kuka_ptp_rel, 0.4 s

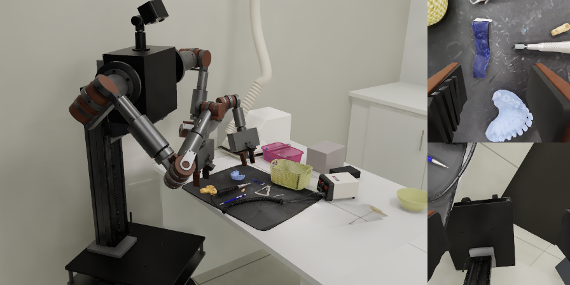R joints -45 77 41 -112 52 123 87, 281 -167 150, 0 0 -100, -8 -100 0, 71. L joints -91 -109 130 -124 21 115 -8, 372 182 99, 29 -18 -94, -51 -86 0, 41. Camera 859 -1615 870, -32 88 -34, 94 34 0

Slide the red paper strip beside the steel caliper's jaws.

R: GRIP(72.0)
L: PTP_REL {A1 -0.88, A2 1.68, A3 1.53, A4 0.00, A5 -1.41, A6 0.52, A7 -2.87}
L: GRIP(40.3)
